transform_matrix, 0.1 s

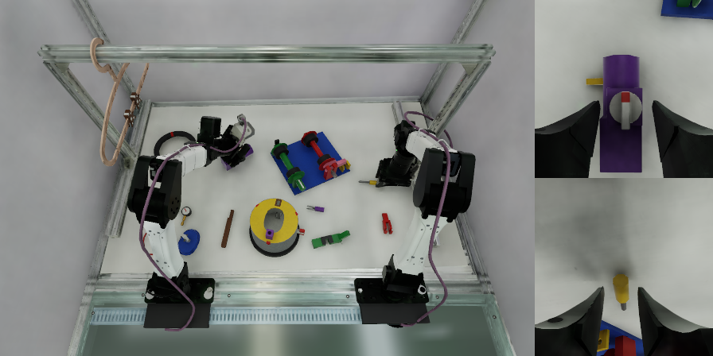R 362 -349 26, -2 -6 -100, -97 25 0, 36. L 476 144 64, 53 -56 -64, -81 -56 -18, 54. Camera -167 16 969, 51 3 -86, -1 -100 -4
right matrix: -0.250 -0.968 -0.015 0.362 -0.966 0.250 -0.063 -0.349 0.065 -0.001 -0.998 0.026; gripper: 0.036
left matrix: 0.258 -0.805 0.534 0.476 -0.611 -0.564 -0.555 0.144 0.748 -0.183 -0.638 0.064; gripper: 0.054

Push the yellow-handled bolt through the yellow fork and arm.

right matrix: -0.188 -0.982 -0.018 0.362 -0.979 0.189 -0.081 -0.345 0.083 0.003 -0.997 0.022
left matrix: 0.254 -0.805 0.537 0.478 -0.611 -0.564 -0.556 0.142 0.750 -0.187 -0.634 0.063
